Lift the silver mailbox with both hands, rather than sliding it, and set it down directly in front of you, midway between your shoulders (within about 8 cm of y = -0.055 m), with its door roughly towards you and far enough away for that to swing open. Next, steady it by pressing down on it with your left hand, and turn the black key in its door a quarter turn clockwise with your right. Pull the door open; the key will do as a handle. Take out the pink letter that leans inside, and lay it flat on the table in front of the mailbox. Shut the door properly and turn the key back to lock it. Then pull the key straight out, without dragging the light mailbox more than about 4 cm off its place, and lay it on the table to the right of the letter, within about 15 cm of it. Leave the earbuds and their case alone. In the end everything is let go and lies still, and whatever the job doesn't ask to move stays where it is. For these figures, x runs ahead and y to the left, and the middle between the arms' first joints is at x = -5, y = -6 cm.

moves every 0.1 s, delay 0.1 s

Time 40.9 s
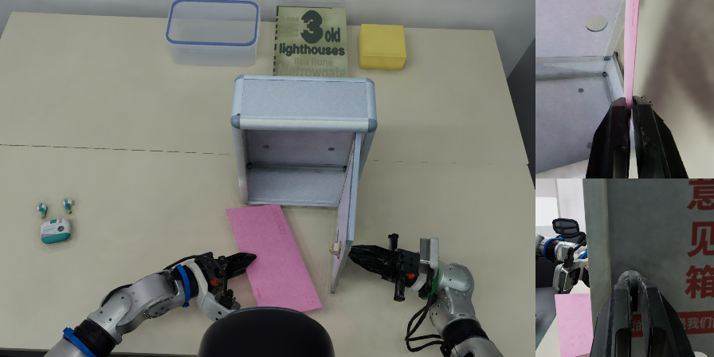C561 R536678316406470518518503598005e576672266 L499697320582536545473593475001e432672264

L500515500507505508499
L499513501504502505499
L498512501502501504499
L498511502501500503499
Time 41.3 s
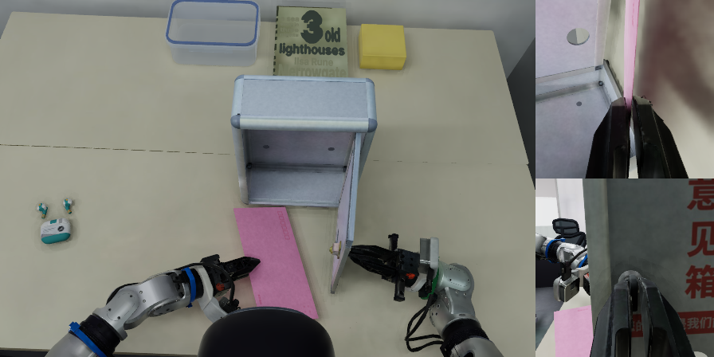C561 R536678316406470518518503598005e576672266 L500702319582540542461591488001e434672266

L498511502501500503499
L498509501
L497506502
L497503502
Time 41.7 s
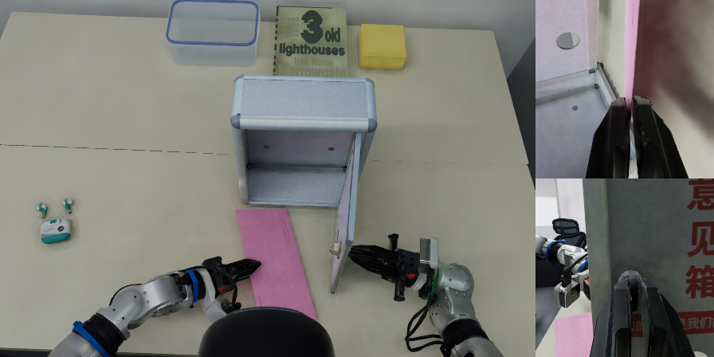C561 R536678316406470518518503598005e576672266 L501705319581541541459591490001e434673266

L497503502
L498502501
L498502501
L498502501
L498502501
L498501501
hold
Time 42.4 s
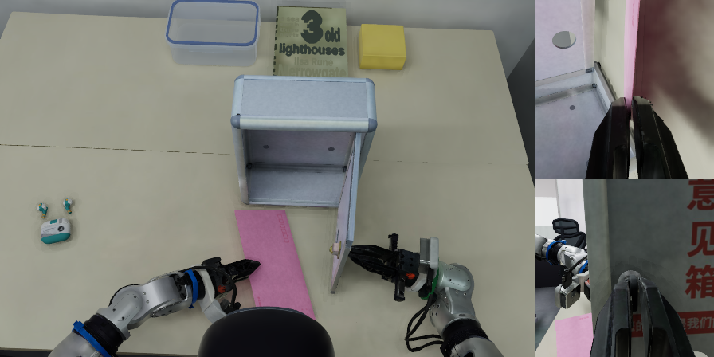C561 R536678316406470518518503598005e576672266 L500705319581542541459590489001e434673266

hold
L500500501500500500540
L500500500500500500540
L500499500500500500537
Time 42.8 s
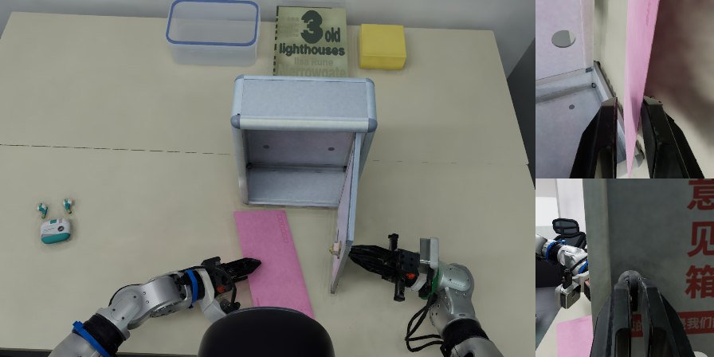C561 R536678316406470518518503598005e576672266 L500705319581542541459590489013e434673266

L500499500500500500517
L500499500500501500505
hold
hold
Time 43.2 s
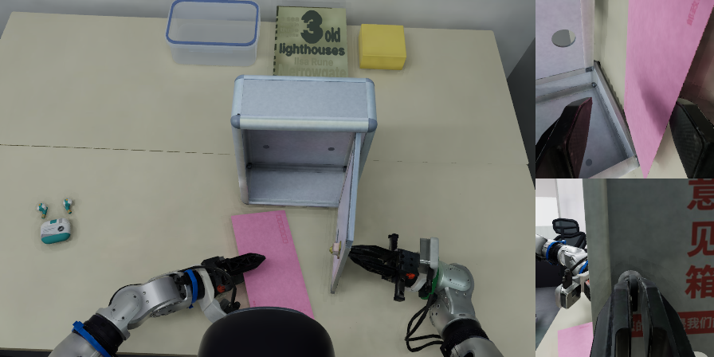C561 R536678316406470518518503598005e576672266 L500705320581542541459590489049e434673266

hold
L489500498
L480500495
L475498494500499499500
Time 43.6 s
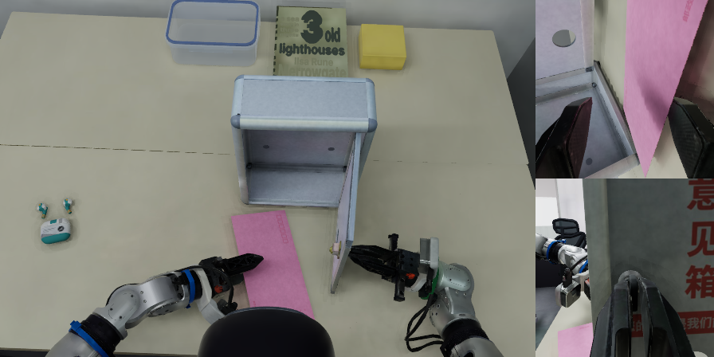C561 R536678316406470518518503598005e576672266 L498705319581542541458590489049e433672266

L476496494499499498500
L479488495497497497500
L483482496495495495500
L489471497492493493500
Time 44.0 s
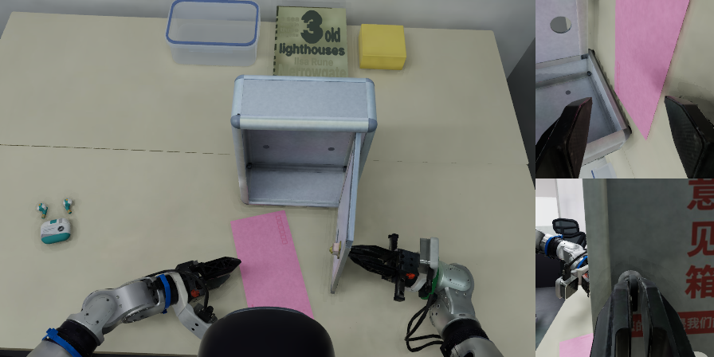C561 R536678316406470518518503598005e576672266 L489703317580542543460591486049e429667262

L493466498490491492500
L497475500493494494500
L500487501497497496500
L500497501
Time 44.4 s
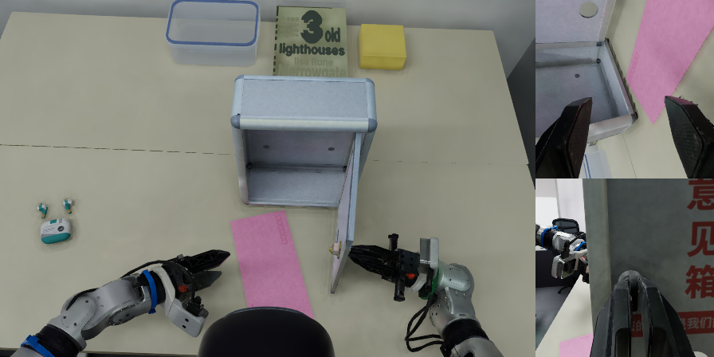C561 R536678316406470518518503598005e576672266 L486695317580540545468591475049e426661259

hold
hold
hold
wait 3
L500489506494495496460
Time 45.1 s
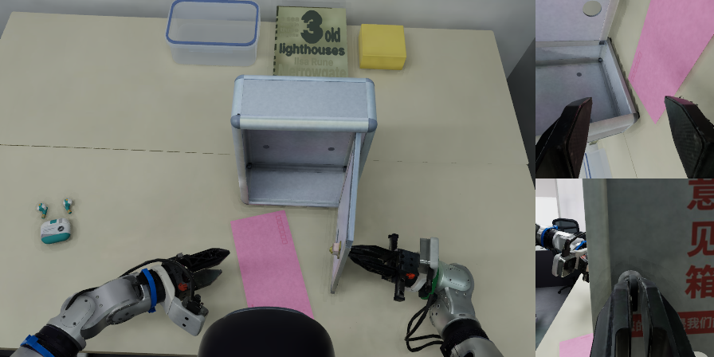C561 R536678316406470518518503598005e576672266 L486694317580540546469592474049e426661259

L500477514489490493460
L501468519486487490465
L502467520485487489485
L501468520485487489500
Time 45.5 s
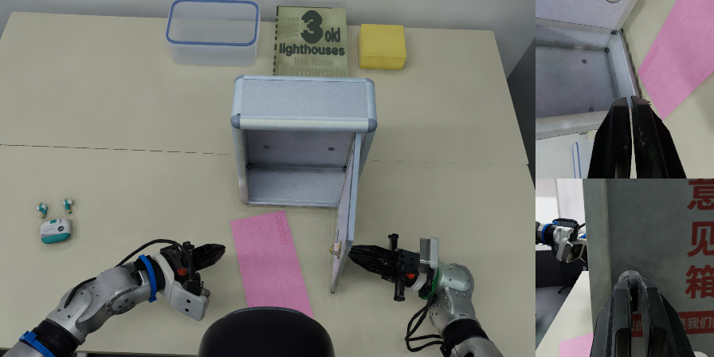C561 R536678316406470518518503598005e576672266 L487688320578540549477590462000e425660260

L500468520485487489500
L500468520485486490500
L500468520485486490500
L500469520485486490500
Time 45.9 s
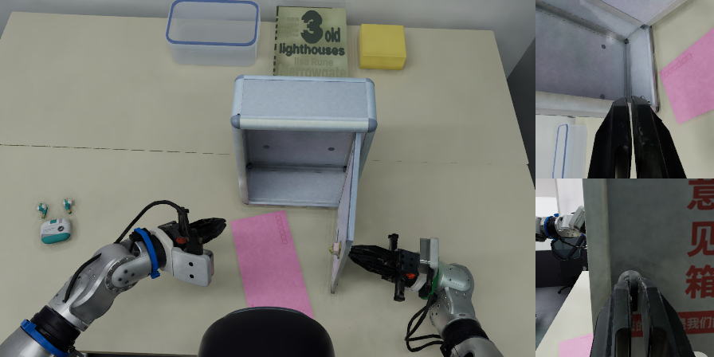C561 R536678316406470518518503598005e576672266 L487677327575539553496583444000e426658264

L499469520485486490500
L499470520484486490500
L499471520484486490500
L499471521484486490500
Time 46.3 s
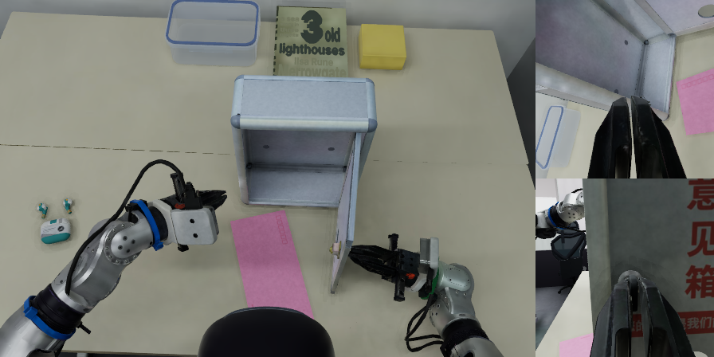C561 R536678316406470518518503598005e576672266 L488665334571540557515571431000e427655271

L497472522484485490500
L496473522484485490500
L496473522483485490500
L496473522483485490500
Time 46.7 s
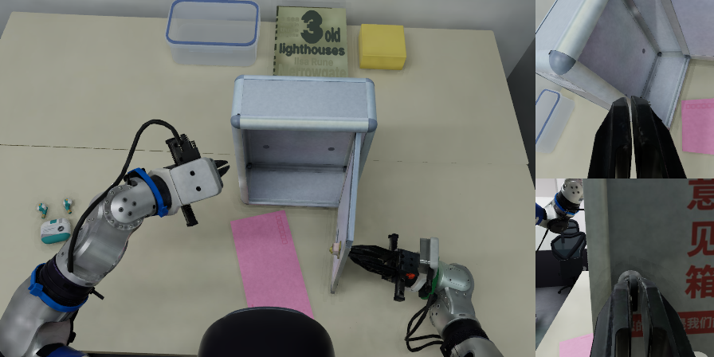C561 R536678316406470518518503598005e576672266 L490652341568543560536553423000e433650281

L495474522483484490500
R488499502500508500497 L497478523484485491500
R477498504501516500497 L500478525485486492500
R471497505502519500497 L508485529488489495500
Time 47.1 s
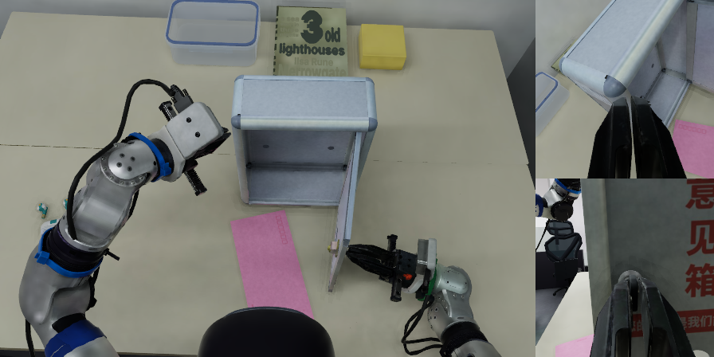C561 R534678317408470525525504597005e576673264 L491640348564546562553532421000e441642290

R472496506503519500497 L515492532491491497500
R480496504502513500497 L511499526495493499500
R481498503501512499497 L513502525499495501500
R480498505501513499497 L519501527501497502500
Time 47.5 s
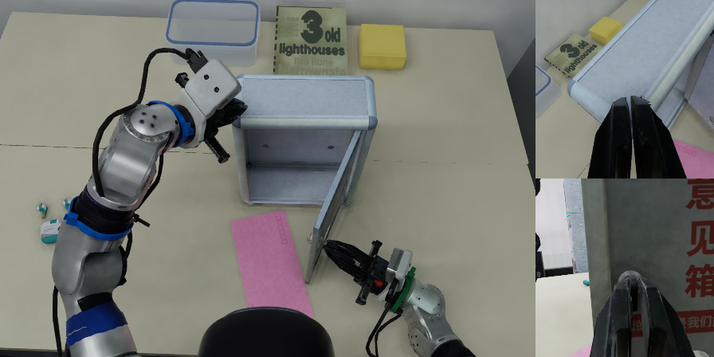C561 R526678319416471545546504589005e576674260 L497638356562550561560520423000e451635296

R481499504502512500497 L521500525502498502500
R479499506502514500497 L514505523502497502500
R477500509501517499497 L512510520502498503500
R475500512501520499497 L509514514503499503500
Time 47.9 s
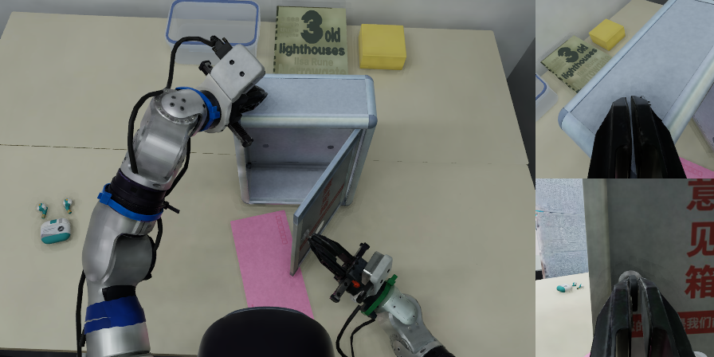C561 R520678323426470560562503578005e574677258 L505641364562550561561519423000e459634299

R475500514501521498497 L504516509503499503500
R477500515501521498497 L501520504502499503500
R478500517501520498497 L499528501499498503500
R479500518501520498497 L499527500497498504500
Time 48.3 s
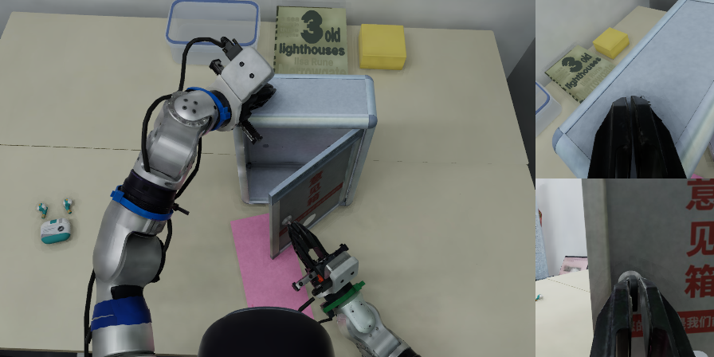C561 R513678329445470578581503558005e566683259 L507642367563544564561524424000e461637300

R481500519501521497497 L498526499495498504500
R483500521501521497497 L497526499493498505500
R484501522501521497497 L497526499492498505500
R487501522501520497497 L497527499492498505500
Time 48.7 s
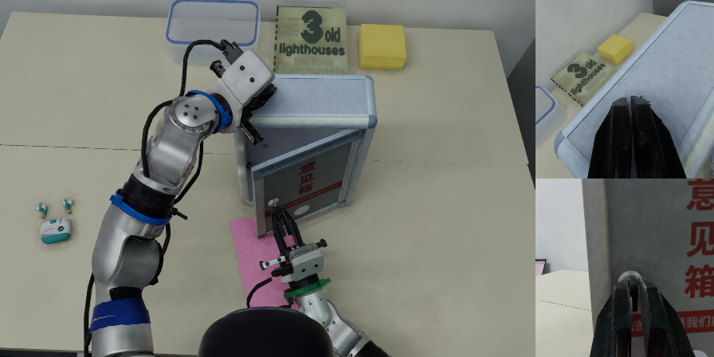C561 R507678337469471590594502533005e554688263 L507642367563541566561526426000e460639300

R489501521501518497497 L497526499492498505500
R492501515500513498497 L497526498492498505500
R494501512500511498497 L497526498492498505500
R495501511500510499497 L497526499492498505500
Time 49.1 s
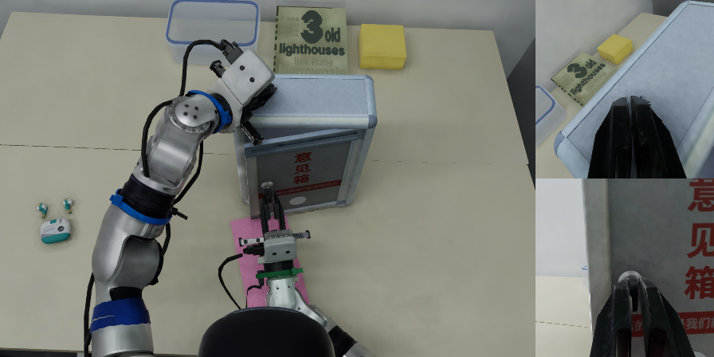C561 R504678344488470595599500513005e543688268 L507642367563541566561526425000e460639300

R496501510500509499497 L497526499492498505500
R497501505500505499497e490497505 L497526499492498505500e504506501
R497501504500504499497 L497526498492498505500
R497501505500505500497 L497526499492498505500
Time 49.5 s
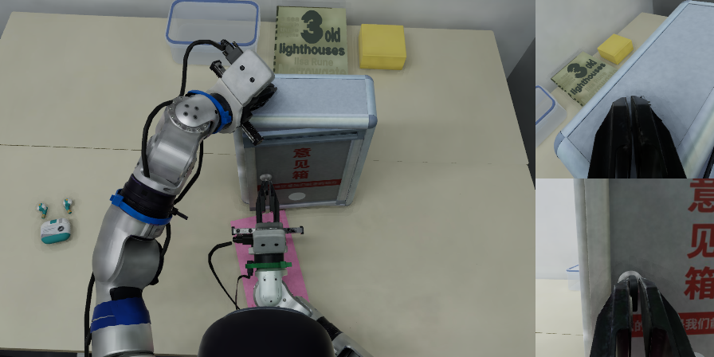C561 R504678348497470595600499503005e538686271 L507642367563541566561526425000e460639300

R497501505499504500497 L497526498492498505500
R497501502e496497504 L496526499492498505500e502505501
R497501503499502500497 L497526498492498504500
R497500505500503500497 L497526499492498504500
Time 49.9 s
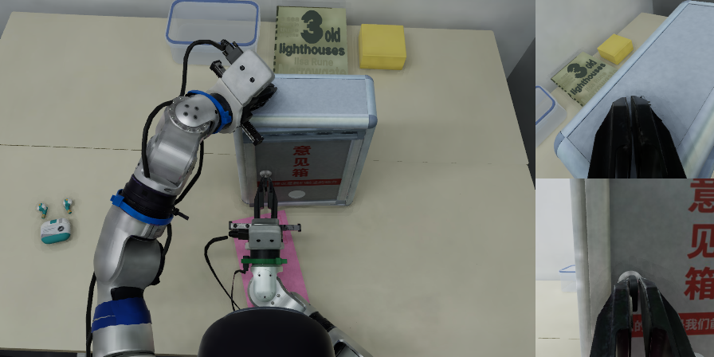C561 R504678350501470595600499498005e535685273 L507642367563541566561526425000e461640300

R497500505500503501497 L497526499492498505500
R498501503 L497526499492498505500
R498500500 L497526498492498505500
R498500499 L497526498492498505500
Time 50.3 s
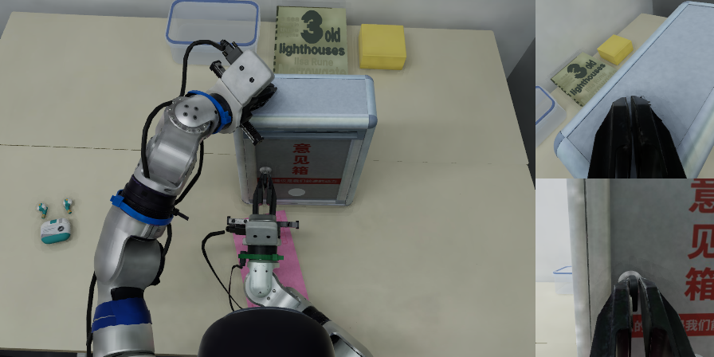C561 R503678351504469595600499495005e533684275 L507642367563541566561526426000e461640300

R498500499 L497526498492498505500
R498500499 L497527499492498505500
R498500499 L497526499492498505500
R498500499 L497527499491498505500
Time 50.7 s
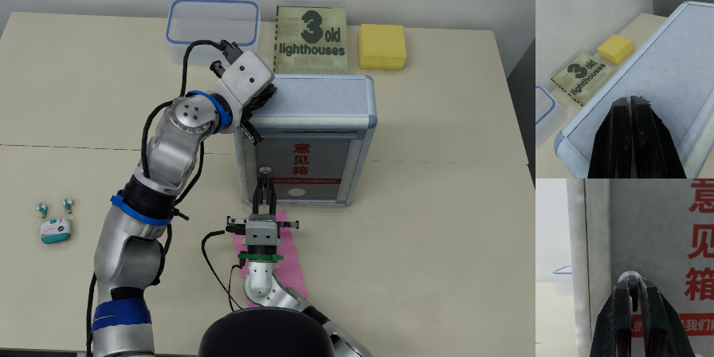C561 R503678351504469595600499495005e533684275 L507642367563541566561526426000e461640300

R498500500 L497526498492499505500
R498500500 L497526498492498505500
R498500500 L498526498492499505500
L497526499492498505500
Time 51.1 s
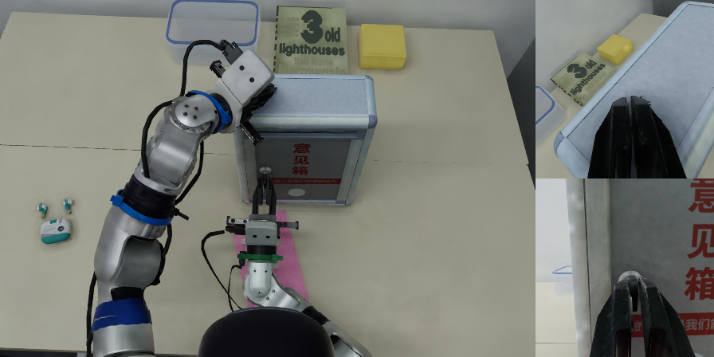C561 R503678351505469595600499495005e533684275 L507642367563541566561526425000e461640300

L497526499492498505500
L498526498492498505500
L498526498492499505500
L497526498492498505500
L497526498492498505500
R499500500499499492497 L497526498492498505500
R500500501499498483497 L497527499491498505500
R499499501499498478497 L497526499492499505500
R499500501500499476497 L497526498492499505500
R499500501500500476497 L498526498492498505500
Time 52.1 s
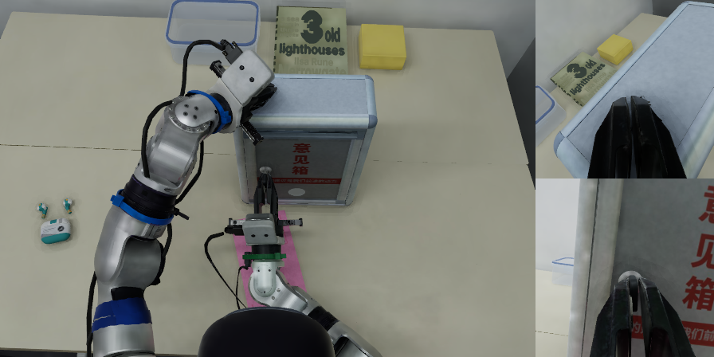C561 R503678351498471596598482497005e538685275 L507642367563541566561526425000e461640300

R499500500500500475497 L497526498492498505500
R499500500499500475497 L497527498492498505500
R499500500499500475497 L497526498492498505500
R500500500499500475497 L497526498491498505500
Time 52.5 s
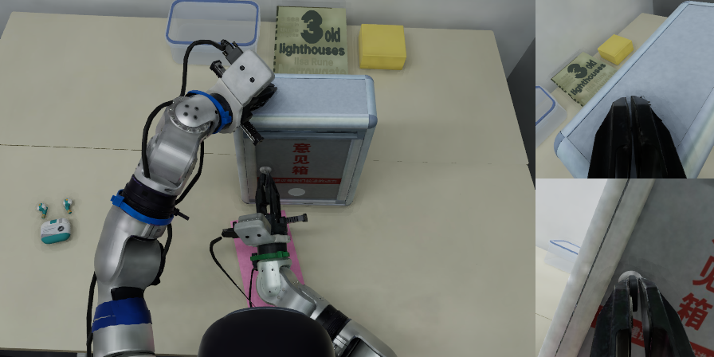C561 R503679351490473596589455497005e542684276 L507642367563541566561527426000e461640300

R499500500500500475497 L497527498491498505500
R499500500500499476497 L497526498491499505500
R500500501500500476497 L498526498492499505500
R499500500499499476497 L497526498492499505500
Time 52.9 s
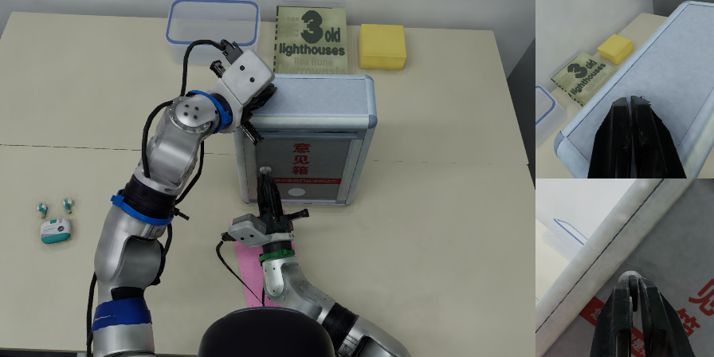C561 R503679351483478596573431498005e546683277 L507642367563541566561526426000e461640300

R500500501499500475497 L497526498492498505500
R499500499499499476497 L497526498492498505500
R499500499499500476497 L497526498492498505500
R499500499499499476497 L497526498492498505500
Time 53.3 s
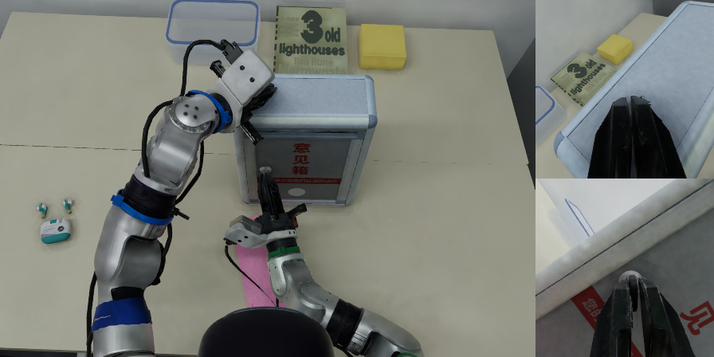C561 R503679351477486596550413499005e549681280 L507642367563541566561526426000e461640300

R500500500500500476497 L497526498492498505500
R499500499500499477497e504492508 L497526498492498504500
R500500500499500477497 L497527498491499504500
R499499500499499477497 L497526498491499505500
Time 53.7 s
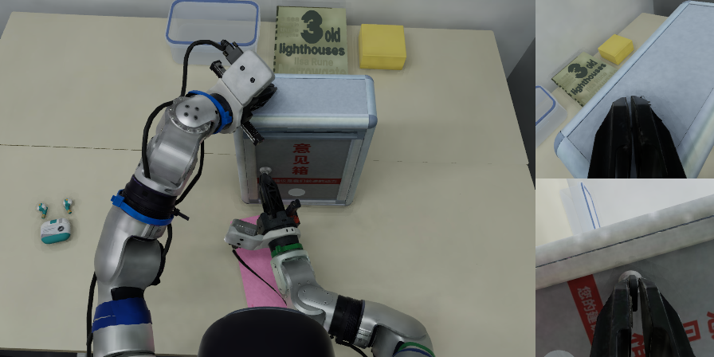C561 R503679351474492596526403499005e551678283 L507642367563541566562527426000e461640300

R499500500499499477497 L497526498492499505500
R499500499499499477497 L497526498492498505500
R499500499499499477497 L497526498492498505500
R499500499499499477497 L497526498492498505500
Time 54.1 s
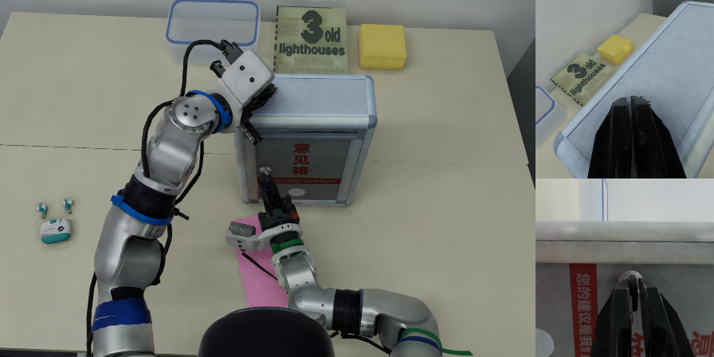C561 R503679351473503596494400501005e552672288 L507642367563541566561526425000e461640300

R499500499499499477497 L497527499492498505500
R499499499500499485497 L497527499492498505500
R498499498500499494497 L497526498491498505500
R498499495500499502497 L497526498492499505500
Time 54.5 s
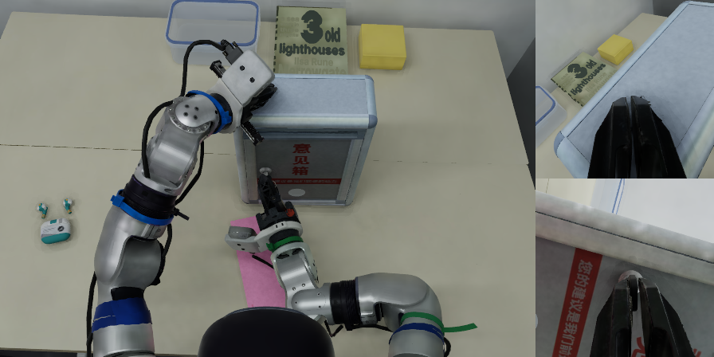C561 R503680351474509596471404502005e551665293 L507642367563541566561526426000e461640300

R498499492499499506497 L497526498492499505500
R497498488499499506497 L497526498492499505500
R498498488499499505497 L497526498492498505500
R498498491499499503496e502509494 L497526498492498505500
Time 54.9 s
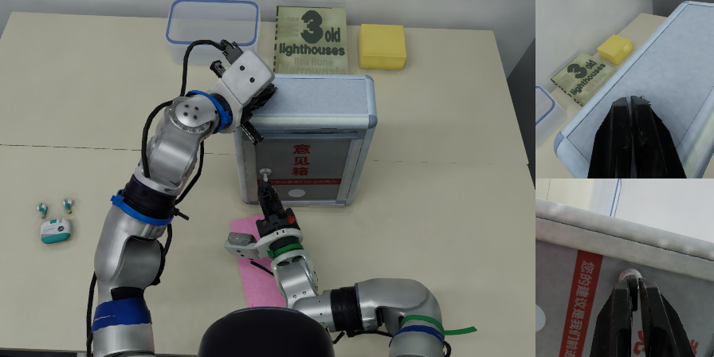C561 R503680348474508596475403501005e552667292 L507642367563541566561526425000e461640300

R498498492e502508494 L497526498492498505500
R497489494504499502496 L497526499491498505500
R496479496507499503496 L497527499491498505500
R497484495505500502496 L497526498492498505500
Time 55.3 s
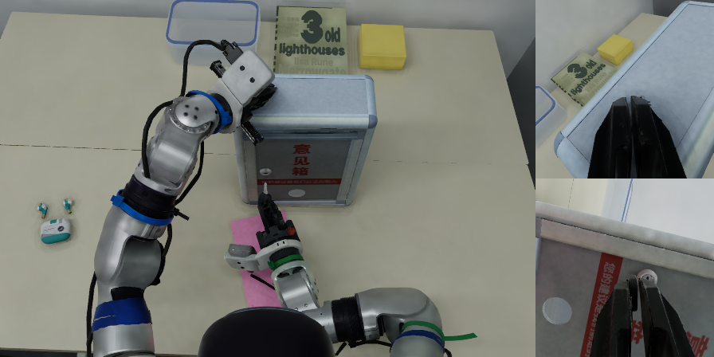C561 R503683344474513596476403506005e552670290 L507642367563541566561526425000e461640300

R497486495505499502496 L497526498492498505500
R497485499505499502496 L497526499492498505500
R498485501505499502496 L497526498492498505500
R498486502505499502496e502502498 L497526498492499505500
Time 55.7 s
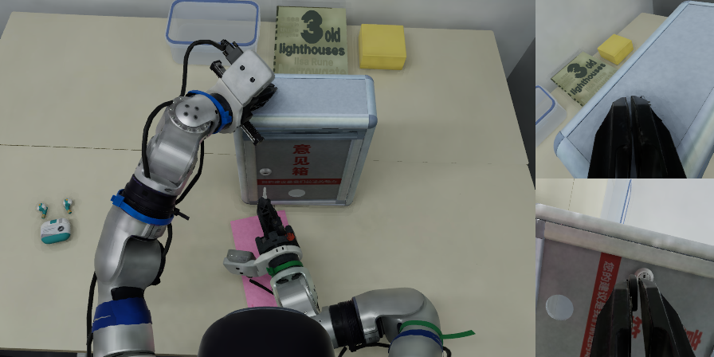C561 R502683341474513596476403506005e552670289 L507642367563541566561526426000e461640300

R498485503505499502496e502502498 L497526498492499505500
R498485504505499502496 L497526499492498505500
R498484505505499502496 L497526498492498505500
R499489503504500502496 L497526498492498505500
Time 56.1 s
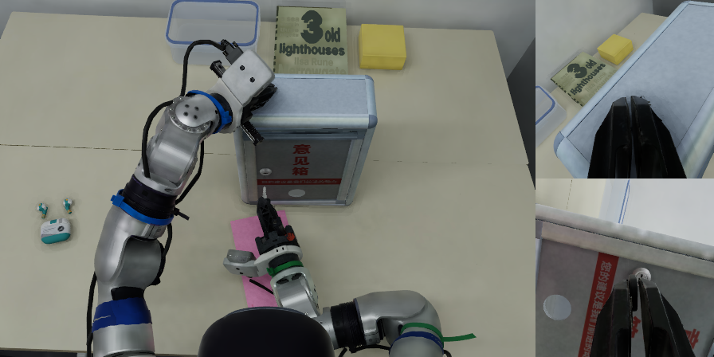C561 R502682342473512596476403505005e552671289 L507642367563541566561526426000e461640300

R499492502503500501496 L497526498492498505500
R500496501 L497527499492498505500
L497527499492498505500
L497526498492498504500
